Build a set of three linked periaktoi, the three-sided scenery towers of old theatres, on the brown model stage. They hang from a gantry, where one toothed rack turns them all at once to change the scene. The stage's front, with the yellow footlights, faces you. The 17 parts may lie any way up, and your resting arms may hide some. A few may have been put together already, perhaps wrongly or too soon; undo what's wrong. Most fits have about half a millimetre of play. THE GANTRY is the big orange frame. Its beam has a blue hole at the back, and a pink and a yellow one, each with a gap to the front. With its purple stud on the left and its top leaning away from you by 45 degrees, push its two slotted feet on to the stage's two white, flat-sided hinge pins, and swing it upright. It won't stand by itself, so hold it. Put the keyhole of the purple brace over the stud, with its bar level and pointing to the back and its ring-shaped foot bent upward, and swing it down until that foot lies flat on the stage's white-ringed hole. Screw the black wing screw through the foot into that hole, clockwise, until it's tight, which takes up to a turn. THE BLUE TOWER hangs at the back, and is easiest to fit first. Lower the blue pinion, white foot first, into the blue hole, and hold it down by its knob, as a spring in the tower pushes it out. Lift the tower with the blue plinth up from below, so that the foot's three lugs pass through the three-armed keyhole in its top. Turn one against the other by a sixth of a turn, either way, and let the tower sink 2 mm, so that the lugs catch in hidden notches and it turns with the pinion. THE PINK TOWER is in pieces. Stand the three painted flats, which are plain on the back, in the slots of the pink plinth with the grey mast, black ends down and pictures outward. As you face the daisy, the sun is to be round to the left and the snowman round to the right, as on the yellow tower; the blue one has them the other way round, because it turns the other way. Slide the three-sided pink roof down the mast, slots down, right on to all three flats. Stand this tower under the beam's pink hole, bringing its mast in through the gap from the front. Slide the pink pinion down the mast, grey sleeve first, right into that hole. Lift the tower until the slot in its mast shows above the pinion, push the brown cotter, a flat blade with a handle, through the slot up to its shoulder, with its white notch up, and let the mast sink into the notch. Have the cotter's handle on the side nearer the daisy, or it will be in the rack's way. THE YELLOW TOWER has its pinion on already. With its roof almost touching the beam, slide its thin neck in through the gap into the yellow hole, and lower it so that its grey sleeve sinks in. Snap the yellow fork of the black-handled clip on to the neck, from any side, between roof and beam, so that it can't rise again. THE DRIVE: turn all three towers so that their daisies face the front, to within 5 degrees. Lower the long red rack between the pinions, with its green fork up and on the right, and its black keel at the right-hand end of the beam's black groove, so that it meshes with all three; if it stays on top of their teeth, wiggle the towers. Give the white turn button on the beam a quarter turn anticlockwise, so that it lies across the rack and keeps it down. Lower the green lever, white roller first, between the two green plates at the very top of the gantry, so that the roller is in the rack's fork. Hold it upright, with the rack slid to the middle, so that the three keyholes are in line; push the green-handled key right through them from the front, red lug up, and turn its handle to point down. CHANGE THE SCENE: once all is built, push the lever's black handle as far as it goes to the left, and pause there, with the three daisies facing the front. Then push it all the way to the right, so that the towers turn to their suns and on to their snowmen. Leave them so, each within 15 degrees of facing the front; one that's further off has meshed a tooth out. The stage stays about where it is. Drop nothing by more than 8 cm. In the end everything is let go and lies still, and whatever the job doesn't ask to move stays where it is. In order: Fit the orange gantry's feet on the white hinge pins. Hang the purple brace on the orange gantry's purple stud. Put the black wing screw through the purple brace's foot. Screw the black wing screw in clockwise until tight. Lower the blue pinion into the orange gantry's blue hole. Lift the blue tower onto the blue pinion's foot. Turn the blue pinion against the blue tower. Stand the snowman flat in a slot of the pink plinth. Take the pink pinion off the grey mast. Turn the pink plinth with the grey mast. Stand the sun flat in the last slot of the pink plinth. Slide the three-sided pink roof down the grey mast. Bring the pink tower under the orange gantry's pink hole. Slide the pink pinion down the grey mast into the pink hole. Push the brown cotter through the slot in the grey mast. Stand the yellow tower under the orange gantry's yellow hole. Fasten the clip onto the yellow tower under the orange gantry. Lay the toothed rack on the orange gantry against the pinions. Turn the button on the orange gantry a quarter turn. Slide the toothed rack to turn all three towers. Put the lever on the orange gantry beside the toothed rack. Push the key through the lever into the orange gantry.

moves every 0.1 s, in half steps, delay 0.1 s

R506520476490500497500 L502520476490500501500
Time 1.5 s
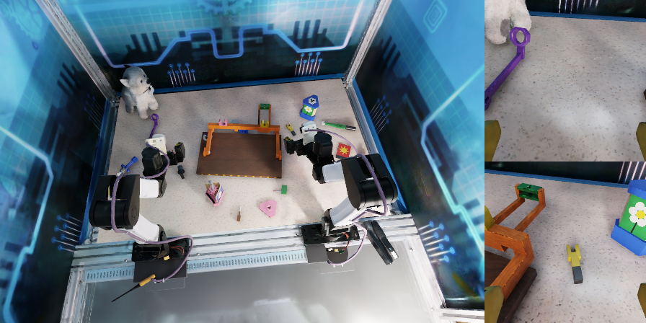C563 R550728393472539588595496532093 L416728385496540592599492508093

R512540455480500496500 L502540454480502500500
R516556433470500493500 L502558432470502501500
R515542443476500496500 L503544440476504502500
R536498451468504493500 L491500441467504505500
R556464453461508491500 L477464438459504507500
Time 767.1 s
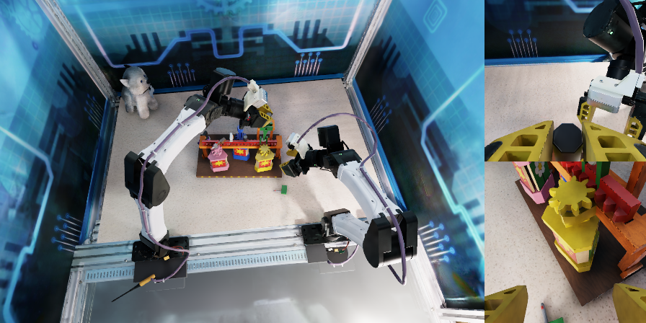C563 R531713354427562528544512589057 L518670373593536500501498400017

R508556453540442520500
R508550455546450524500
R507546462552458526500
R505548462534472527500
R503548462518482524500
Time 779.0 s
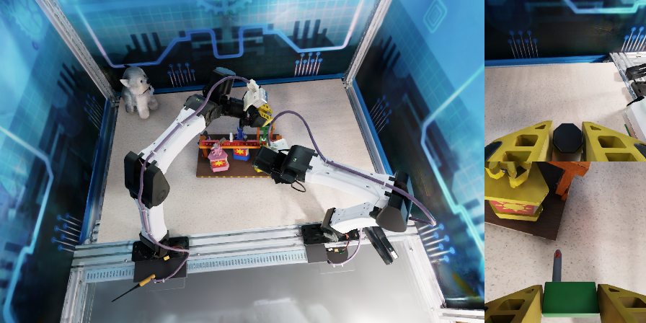C563 R530704343511586551593473524035 L518670373593536501501498400017

R490414541570524506490
R487414539570522508490
R483412535569520512490
R479410530569518516490
R474408526567516520490
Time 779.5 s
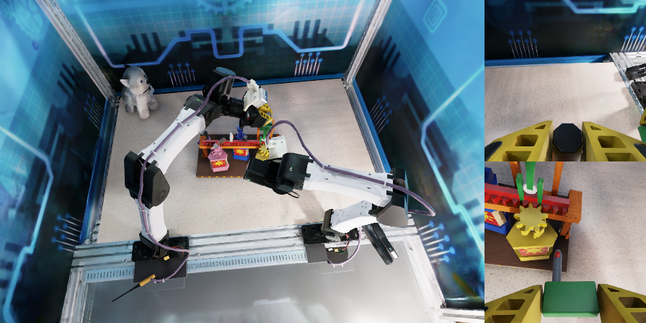C563 R523693345508569572598481508035 L518670373593536501501498400017

R470406526566514524490
R452414522558506525490
R436424519552498525490
R422430517546492526490
R457456534539500515490
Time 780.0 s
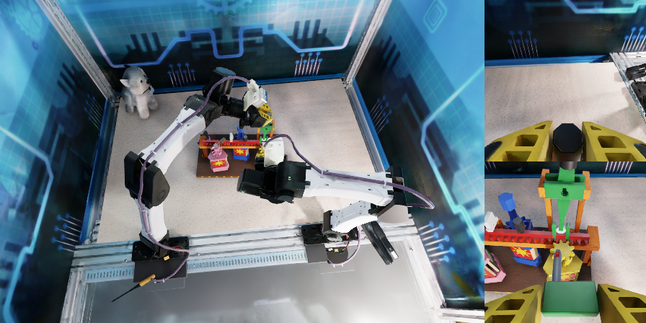C563 R514683344497553584600497506035 L518670373593536501501498400017

R492476547534506503490
R522494554529512492490
R536498553527514490490
R532486545527514492490
R529478541525512494490
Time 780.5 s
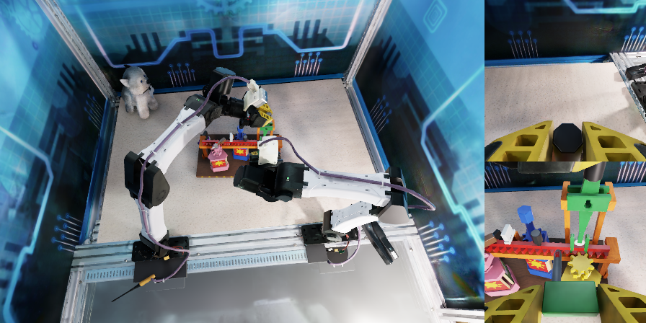C563 R510685348493548587600501508035 L518670373593536501501498400017

R529478539523514494490
R531480539523514494490
R531482537521514494490
R531482535521514494490
R529482535521514494490
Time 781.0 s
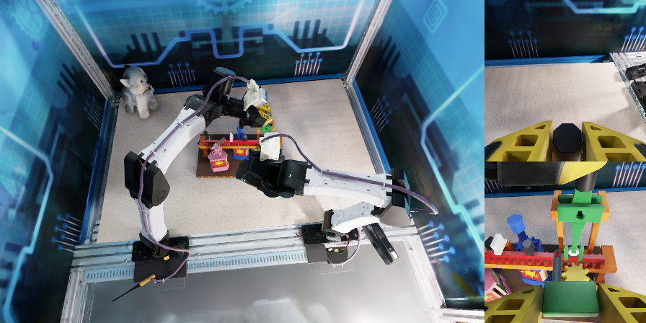C563 R512685352495546588600500506035 L518670373593536501501498400017

R530484531519512494490
R526484524519512494490
R524482520516510495490
R523482518516510495490
R523484516516510495490
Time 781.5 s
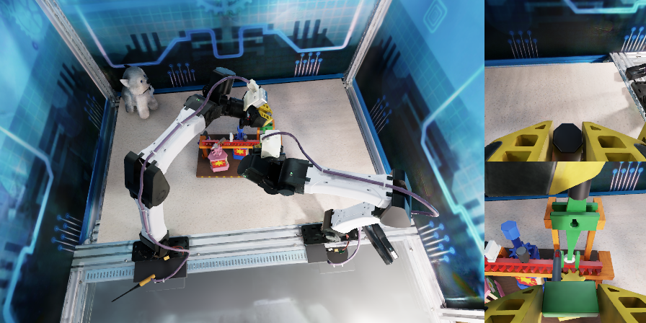C563 R513685355496545589600500505035 L518670373593536501501498400017

R523486516516512495490
R523486516516512495490
R521484516514512495490
R519482514514510495490
R515482509512508497490
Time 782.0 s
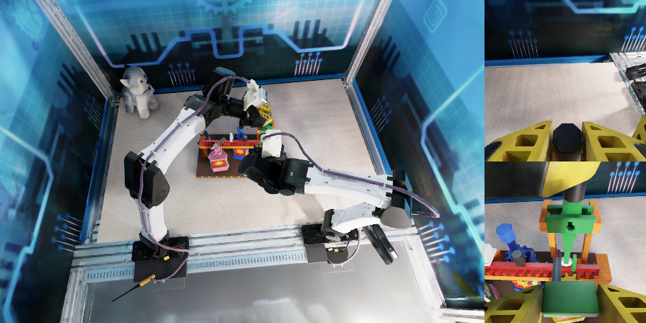C563 R514685356497543590600499504035 L518670373593536501501498400017

R512486505510506497490
R508492503506504499490
R504498500
hold
hold
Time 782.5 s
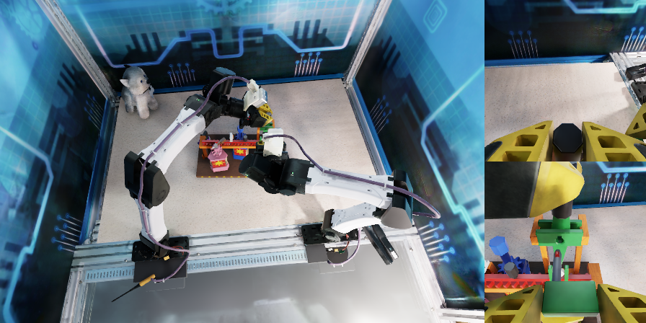C563 R516683357501538592600497500035 L518670373593536501501498400017

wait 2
R498500504 L498500502
R495498508500500502490 L494502503
R497500510 L496502504
R499502510 L496502502
R499504510 L496502504
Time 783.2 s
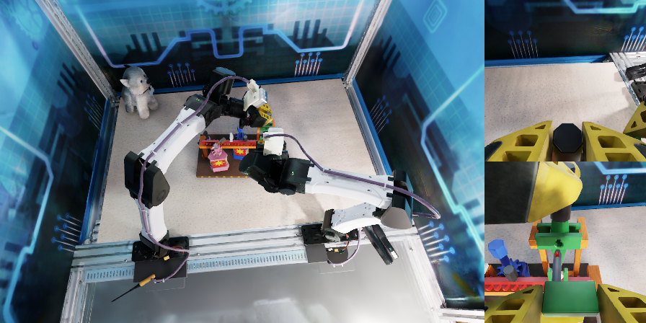C563 R516682358501538593600498499035 L518670373593536500501498400017

R499504510500500500490 L496502504
R497502506 L496502504
R496502504 L496502504
R496502502 L496502502
R496502502 L496502504
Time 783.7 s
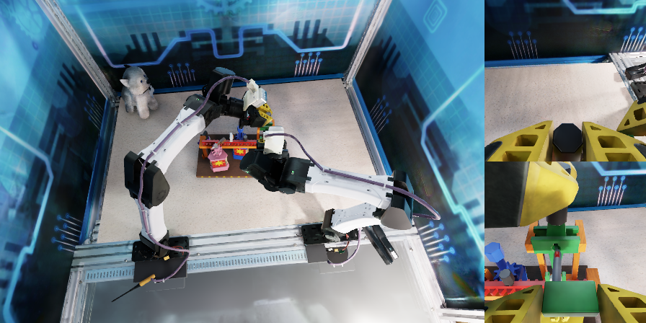C563 R516683359502537593600497499035 L518669373593536500501498400017

R496504502 L498504502
R496504502 L498504502
R498504502 L498504502
R498504500 L498504502
R496504500 L498504502
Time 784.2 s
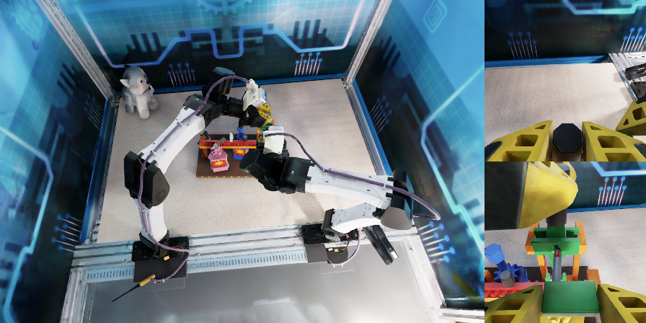C563 R516683359502537593600498499035 L518669373593535500501498400017

R496504500 L498504502
R496504498 L498504502
R496504498
R496504500
R496504500
R498502500
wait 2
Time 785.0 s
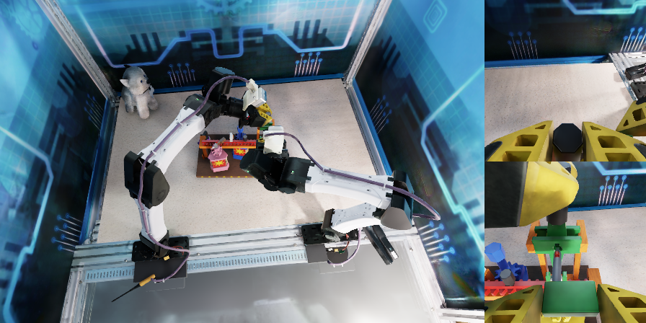C563 R516683359502537593600498499035 L518669373593535500501498400017

R498500502 L500502500
R496500506
R497500508
R497500510 L500504500
R497500510 L500504500
R495500510 L500504500
R495502508 L502504500
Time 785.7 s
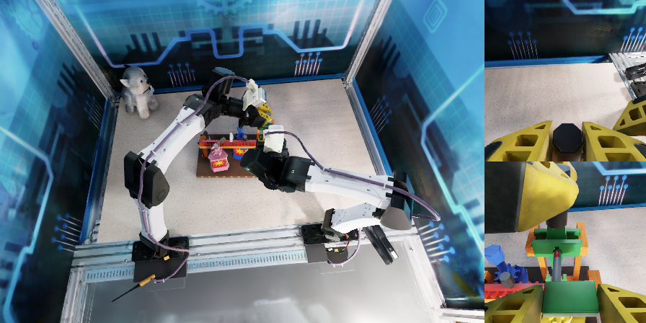C563 R516683360502537593600498499035 L518669373593536500501498400017

R495502510
R495502510
R497502510
R497502510
R497502510
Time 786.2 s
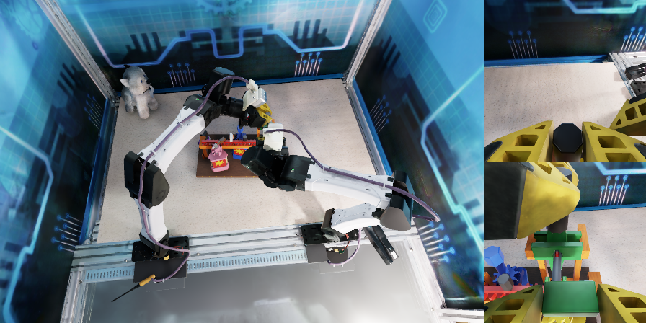C563 R516683361501538593600498499035 L518670373593536500501498400017

R497502512
R499502512500502500490
R497502508
R497502506
R497502506
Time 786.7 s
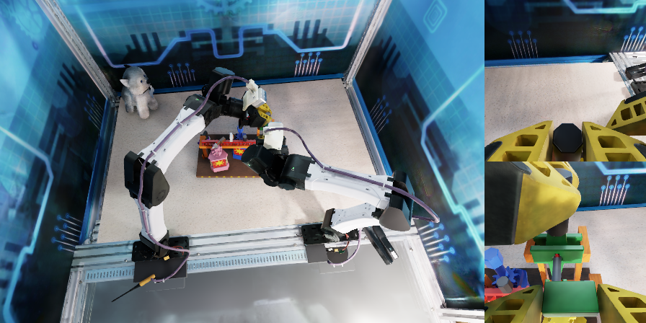C563 R516683362501538592600498499035 L518670374593536500501498400017

R497502506
R497500506
R497502506
R498500504
hold
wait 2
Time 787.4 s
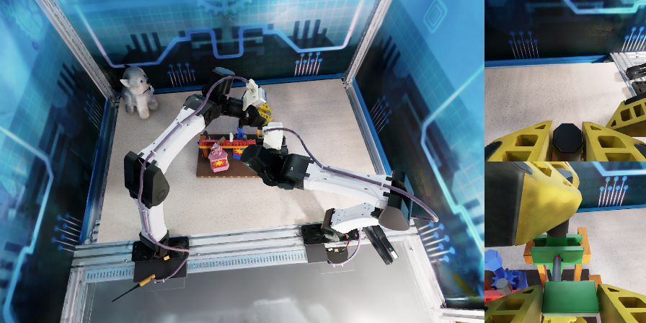C563 R516683363502537593600498498035 L518670374593536501501499400017

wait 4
R498500504
R495498508
R495498510
R495498510
R495498508
R495498508
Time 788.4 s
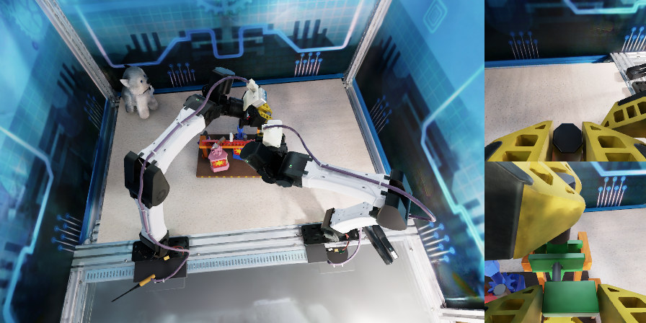C563 R516683365504538593600497497035 L518670374593536501501499400017

R495500510
R495500508
R495500508
R495500508
R497500508
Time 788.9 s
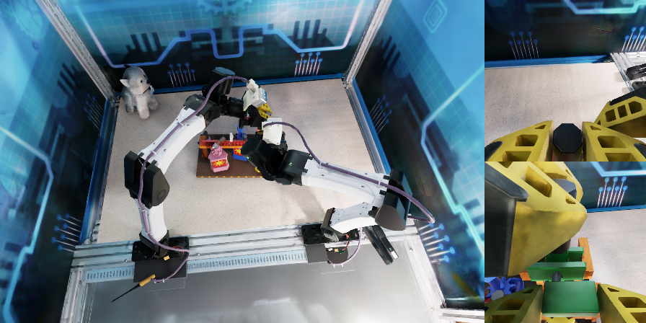C563 R516683367504538592600497497035 L518670374593536501501499400017

R497502508
R497502506
R499502506
R500502504
R498502504
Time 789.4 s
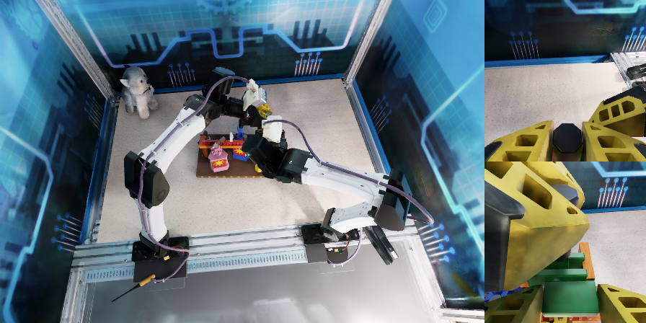C563 R516683368503538592600496498035 L518670374593536501501499400017

R498502504
R498502504
R498502504
R498502504
R498502504
R498502504
R498502504
R498502504
R498502504
R498502504
R498502504
R498502504
R498502504
R490498503500498520508
R480494502501498536500
R480494504500498552500
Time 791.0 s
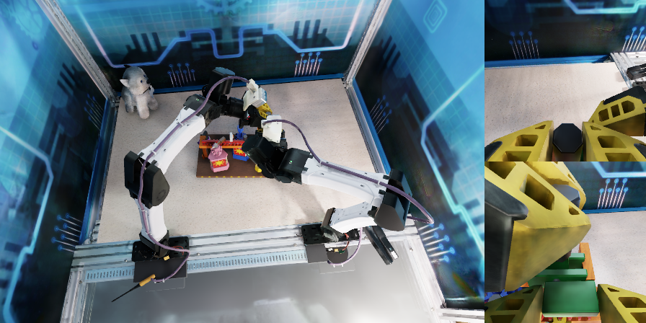C563 R516683368503538592600496498035 L518670374593536501501499400017

R480492504503498564500
R480492502504498575500
R480490502503498579500
R480488504503498579500
R480486504505498579500
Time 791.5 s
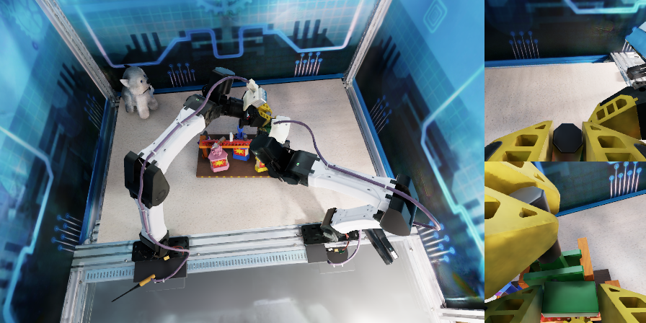C563 R516684368494539592597522497035 L518670374593536501501499400017

R480486504505498579500
R480484504505498579500
R480482504505498579500
R482480504507500579500
R482478504507500579500
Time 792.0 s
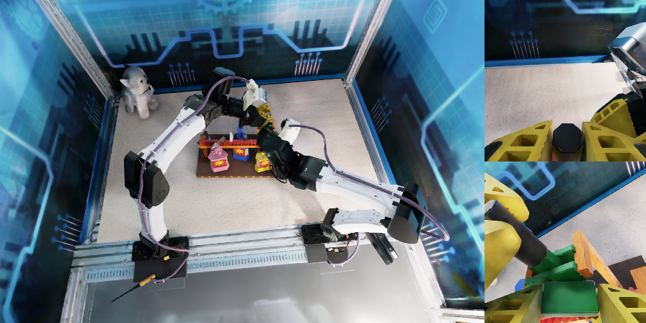C563 R516684368482534592584554496035 L518670374593536501502499400017

R482476504507498581500
R484474503507498581500
R484472503507498581500
R486470503509498579500
R488468503509498579500
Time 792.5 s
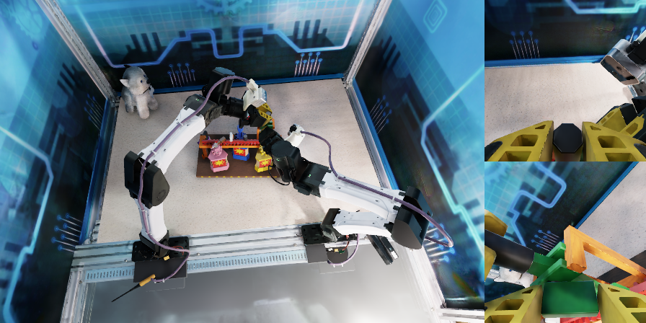C563 R515685368474525593559580495035 L518670374593536501502499400017

R490470501510496577500
R492470499508496573500
R494470499508496569500
R496468500509496565500
R496474498508496553500
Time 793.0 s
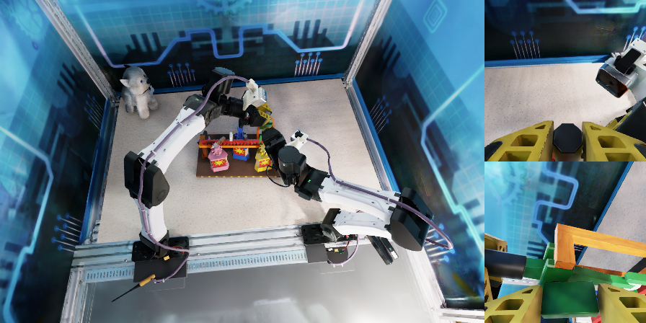C563 R514686369468514594529596495035 L518670374593536501502499400017

R498480498507498541500
R498486498505498533500
R500490498504498526500
R498494498504498524500
R498500498502498522500
